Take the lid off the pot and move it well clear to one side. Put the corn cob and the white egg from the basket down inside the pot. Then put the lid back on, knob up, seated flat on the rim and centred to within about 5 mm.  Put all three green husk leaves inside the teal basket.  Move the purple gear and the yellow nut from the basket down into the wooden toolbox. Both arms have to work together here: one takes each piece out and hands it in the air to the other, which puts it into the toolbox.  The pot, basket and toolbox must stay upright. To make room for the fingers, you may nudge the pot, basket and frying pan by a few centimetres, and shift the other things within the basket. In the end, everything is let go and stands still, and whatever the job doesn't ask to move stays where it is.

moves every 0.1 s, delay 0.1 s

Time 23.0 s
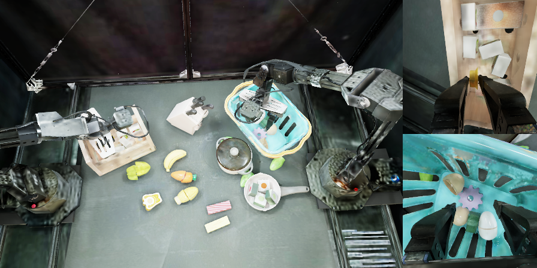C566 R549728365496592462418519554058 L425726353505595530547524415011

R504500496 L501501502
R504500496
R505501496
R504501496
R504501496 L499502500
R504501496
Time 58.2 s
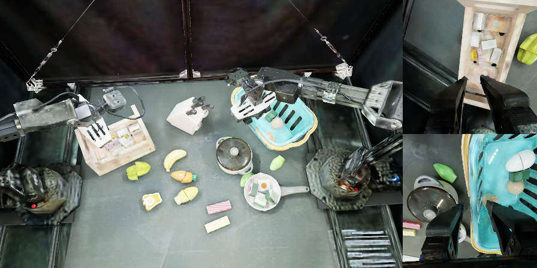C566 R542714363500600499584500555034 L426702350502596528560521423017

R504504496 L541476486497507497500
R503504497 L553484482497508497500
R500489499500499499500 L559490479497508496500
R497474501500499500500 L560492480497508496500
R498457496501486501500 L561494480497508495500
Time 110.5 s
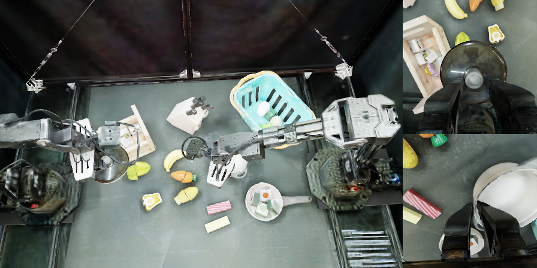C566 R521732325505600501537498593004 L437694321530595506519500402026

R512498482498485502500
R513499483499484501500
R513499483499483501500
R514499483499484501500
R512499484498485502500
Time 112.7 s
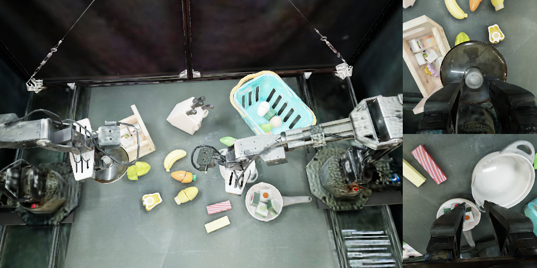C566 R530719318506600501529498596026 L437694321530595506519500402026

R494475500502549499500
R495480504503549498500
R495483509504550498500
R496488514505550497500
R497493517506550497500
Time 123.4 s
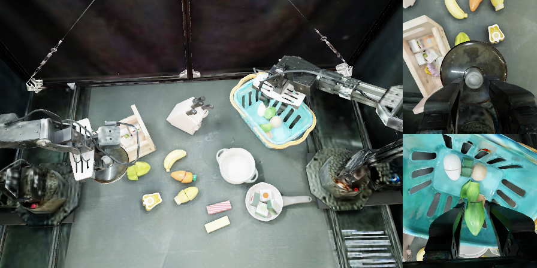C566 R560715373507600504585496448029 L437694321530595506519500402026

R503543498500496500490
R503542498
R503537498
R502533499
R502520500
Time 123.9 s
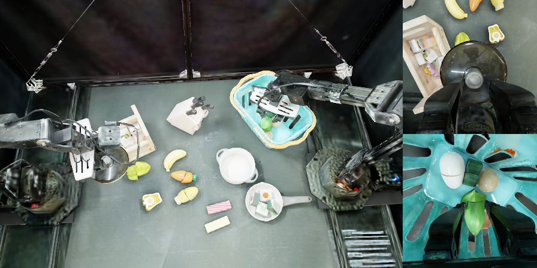C566 R560731373505600506589499453029 L437694321530595506519500402026

R502512499
R502506499500500499514
R503506498500501499512
R502505499500501499507
R503505497
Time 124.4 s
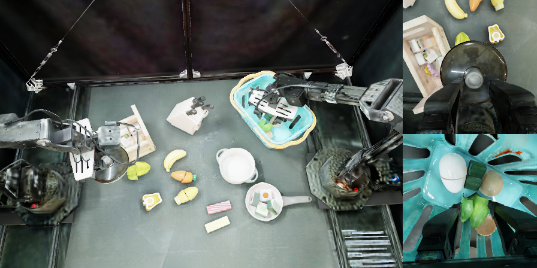C566 R559734373505600506589499454039 L437694321530595506519500402026

R503505497
R503505497
R499490500500500500500
R494474503501500502500
R493464510504499502500
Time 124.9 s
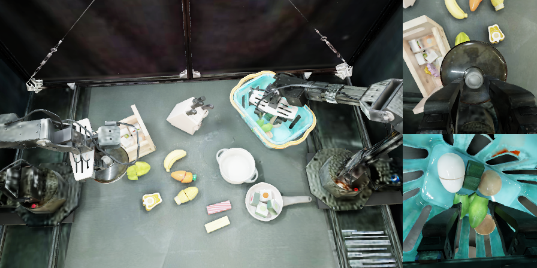C566 R559732373505600506588498453039 L437694321530595506519500402026

R496462515505499500500
R498476527508499497509
R499490538510499495509
R499503538511500495505
R500510535510500495500
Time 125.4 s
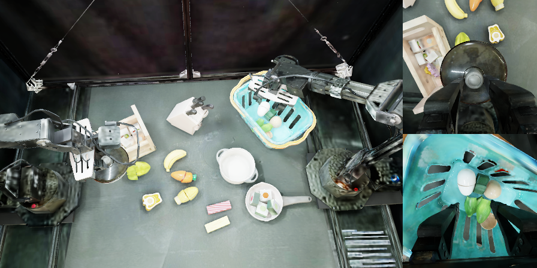C566 R559721382508598515589500455047 L437694321530595506519500402026

R503520519505500496500
R507527506501500496500
R505521500
R504512499
R500504500500500500500
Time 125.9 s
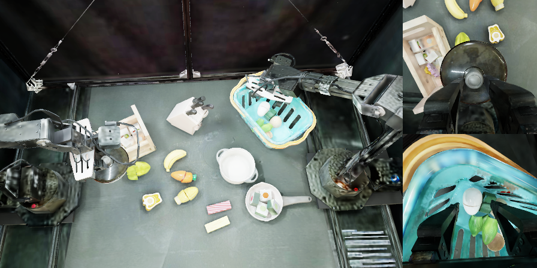C566 R559728388513597521589498455048 L437694321530595506519500402026

R498501500501500501500
hold
hold
hold
hold
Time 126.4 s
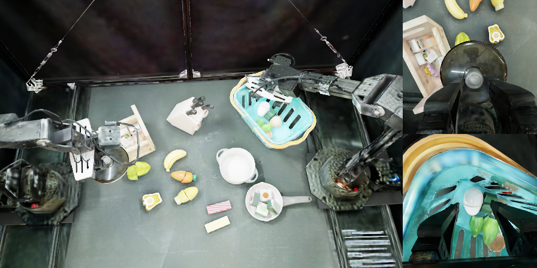C566 R559728389512597522589499455048 L437694321530595506519500402026

R501502499
R501501499
R501501498
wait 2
R502503497499500499500
R503505496
R502513495499500498500
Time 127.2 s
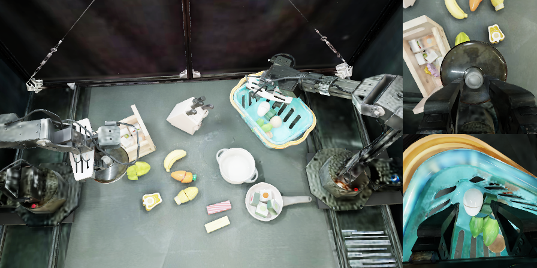C566 R560728389512597522589499455048 L437694321530595506519500402026

R502519495
R500521495
R499520496
R499519497
R500518498
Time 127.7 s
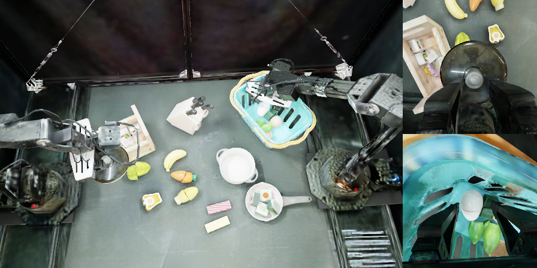C566 R560734388513597522589499454048 L437694321530595506519500402026

R501514497
R500510497
R499508498499500500500
R497505499
R498505499
R498505499
R498505499
R498505499
R498505499
R498505499
R498505499
R498505499
R498505499
R496500500499500501500
R495495501500500502500
R495496501
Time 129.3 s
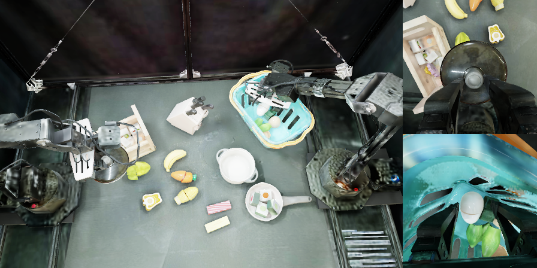C566 R560735388513597523589499455048 L437694321530595506519500402026

R495497502
R496497502500499501495
R496497502500499501495
R496497503500499501490
R496497503500500501490
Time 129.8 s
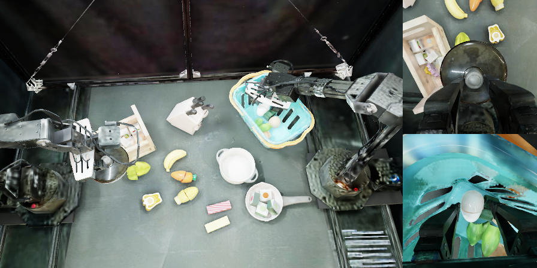C566 R559735388512597522589499454043 L437694321530595506519500402026

R496498502500500501490
R497498502500499501490
R497498502500499500490
R497498503500499501495
R497498503501499501495
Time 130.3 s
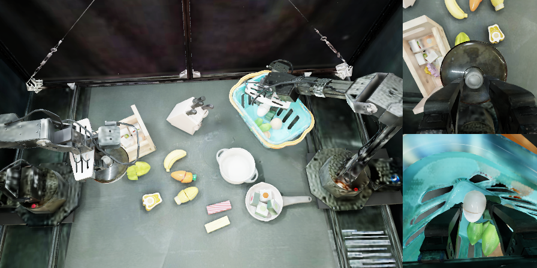C566 R559735388512597522589499455036 L437694321530595506519500402026

R496489503501500501495
R496480503501500501505
R496466504
R496457505
R496462503
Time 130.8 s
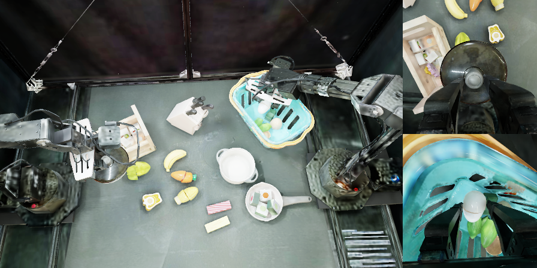C566 R559728388512597522589499454036 L437694321530595506519500402026

R497470502
R498483502
R498491502
R498498501500499500500
R499500501500499499500
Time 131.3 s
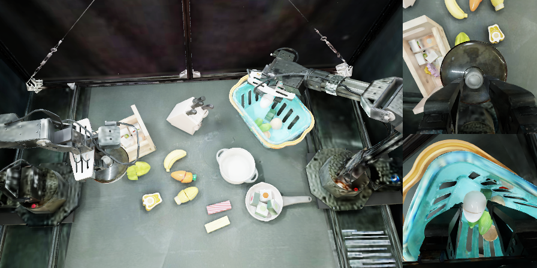C566 R559720388512597522589499454036 L437694321530595506519500402026

hold
R499500502
hold
R498500502
R498500502
R499500502
R499500502
R498500501
R498499501
R498500501
R498500501
R498499502
R498500502
R498500502
R497499502
R498500501
R498499502
R498500502
R498500502
R498500501
R498499502
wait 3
R498500502
hold
hold
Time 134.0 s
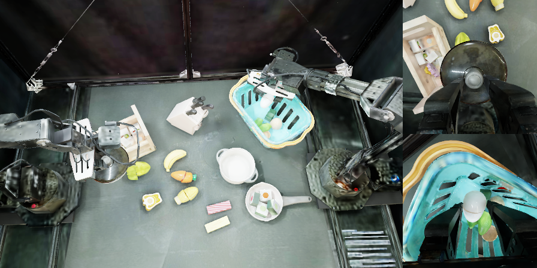C566 R559720388513597522589499454036 L437694321530595506519500402026

hold
R497486502500500501500
R495472503501500502500
R497456502497489502500
R499444501494478502500
R495446489490467503500
R490453477488461504500
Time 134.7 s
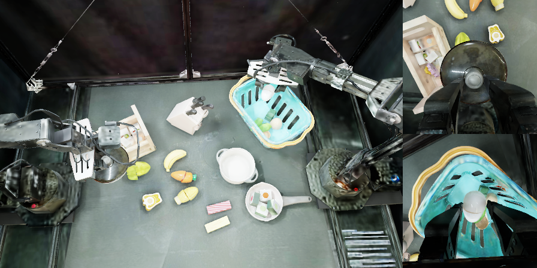C566 R558706388508598518597496475036 L437694321530595506519500402026

R481475454487456504500
R477493436486455504500
R470500428487453507500
R468502427488453509500
R468500429490454511500
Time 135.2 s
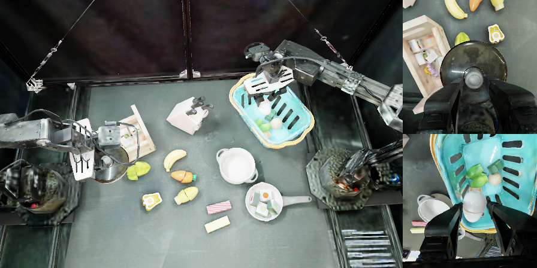C566 R549698368496600499590505544036 L437694321530595506519500402026

R468501430491454512500
R468501430492454514500
R469501430493454515500
R474509439494459515500
R480515449494463514500
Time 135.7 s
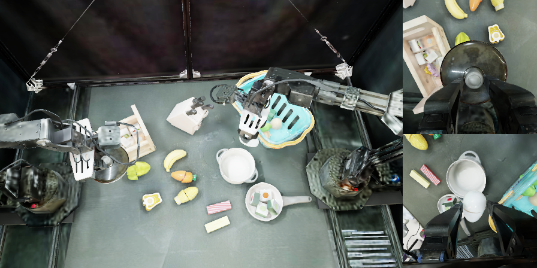C566 R534698340484597480533525591036 L437694321530595506519500402026

R488526464495478509500
R492533473496490504500
R497539482497497501500
R499541488
R502538493
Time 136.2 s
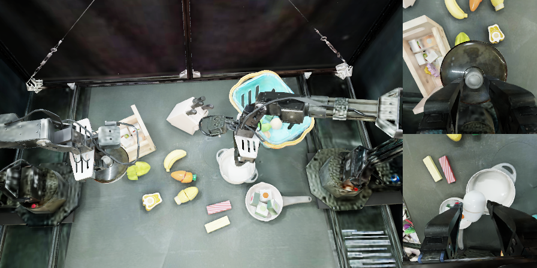C566 R528710328480594471504530595036 L437694321530595506519500402026

R503533494
R502519495
R501508495
R500501496499500501500
R499498497
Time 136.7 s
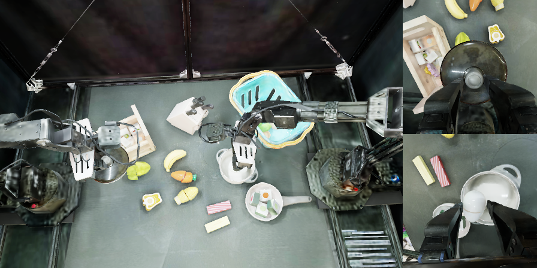C566 R528718328479594471504530595036 L437694321530595506519500402026

R499498497
R500499496
R499499496
R499499496
R499499496
R499499497
R499499497
R499499496
R499499496
R500499497
R500499497
R499499496
R500499497
R500499497
R499499496
R500499497
R500499497
R499499497
R500499497
R499498497
R500499497
R499499497
R499499497
R500499497
R499498497
R501501496
R502504495499500499500
R503511494
R506519493
R506524492
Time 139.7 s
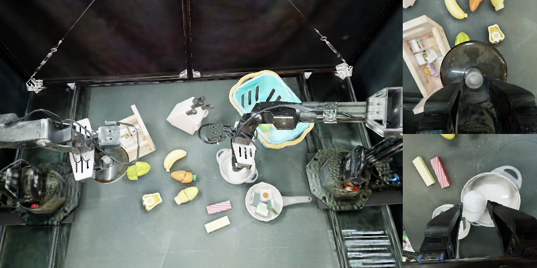C566 R528720327479593471504530595036 L437694321530595506519500402026

R506525492
R506526493
R505525493
R504522494
R504520495
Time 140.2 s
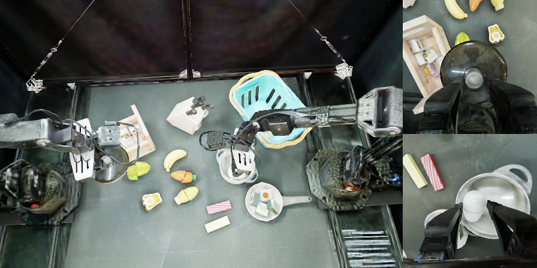C566 R528729326479593471504530595036 L437694321530595506519500402026

R504518496
R505518496
R505512496
R504507496
R502502497499500500500
